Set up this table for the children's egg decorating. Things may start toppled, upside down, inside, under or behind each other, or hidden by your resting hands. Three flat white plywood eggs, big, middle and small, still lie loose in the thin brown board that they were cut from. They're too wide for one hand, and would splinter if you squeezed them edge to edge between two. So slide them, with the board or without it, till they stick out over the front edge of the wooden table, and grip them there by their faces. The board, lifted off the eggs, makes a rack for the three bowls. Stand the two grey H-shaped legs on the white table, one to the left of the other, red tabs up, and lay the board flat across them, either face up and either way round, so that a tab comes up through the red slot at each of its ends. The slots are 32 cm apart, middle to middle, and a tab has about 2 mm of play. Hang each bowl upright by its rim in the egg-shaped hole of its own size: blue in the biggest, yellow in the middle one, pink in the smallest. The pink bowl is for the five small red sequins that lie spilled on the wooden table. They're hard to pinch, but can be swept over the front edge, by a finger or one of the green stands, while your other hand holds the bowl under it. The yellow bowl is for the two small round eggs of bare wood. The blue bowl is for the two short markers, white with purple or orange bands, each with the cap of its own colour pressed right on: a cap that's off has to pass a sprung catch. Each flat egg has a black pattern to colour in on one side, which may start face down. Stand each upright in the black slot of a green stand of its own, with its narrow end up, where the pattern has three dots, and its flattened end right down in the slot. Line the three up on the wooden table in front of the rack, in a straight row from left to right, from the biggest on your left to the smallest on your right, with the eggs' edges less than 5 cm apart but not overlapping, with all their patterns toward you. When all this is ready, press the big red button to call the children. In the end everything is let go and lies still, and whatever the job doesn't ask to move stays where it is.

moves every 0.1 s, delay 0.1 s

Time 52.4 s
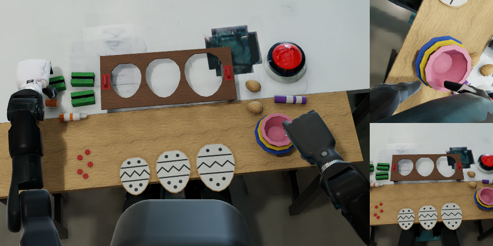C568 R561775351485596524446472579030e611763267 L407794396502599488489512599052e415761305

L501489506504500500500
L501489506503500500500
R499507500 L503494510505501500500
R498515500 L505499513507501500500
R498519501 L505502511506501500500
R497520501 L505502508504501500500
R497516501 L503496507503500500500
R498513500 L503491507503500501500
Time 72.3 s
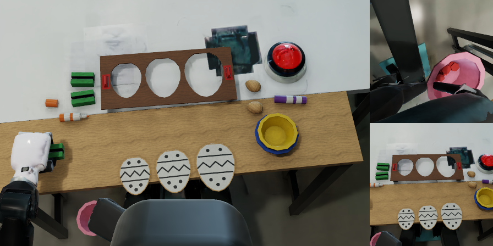C568 R451801306484598511406481527007e537787275 L415784344499600502501498600033e403782256

R511437528503503500498
R510444548503507498498
R507448558503508498498
R508457568503509497498e496456561
R509464575503510496498e504451562
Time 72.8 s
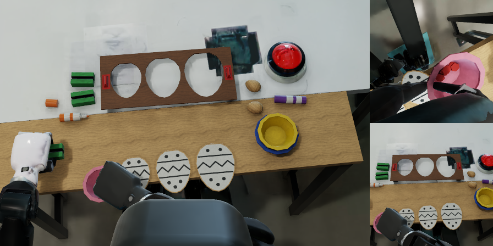C568 R456778326487599511409484537007e533775295 L415784344499600502501498600033e403782256

R512472582504511494498
R512477583504511494498
R511486579503511494498
R512492578502511494498e499455532
R510500575501511494498e495455528
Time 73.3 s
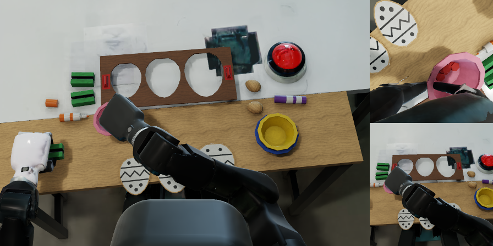C568 R461771363497599514416490553007e532756313 L415784344499600502501498600033e403782256

R511502576502512493498
R508508561501510494498
R505511546500507495498
R501510527500504497498
R501508516499503498498
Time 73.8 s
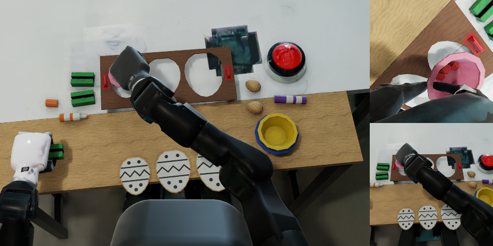C568 R466776392508598516425495566007e527742320 L415784344499600502501498600033e403782256

R499504507
R498501501
R497500499
R498500498
R499500498
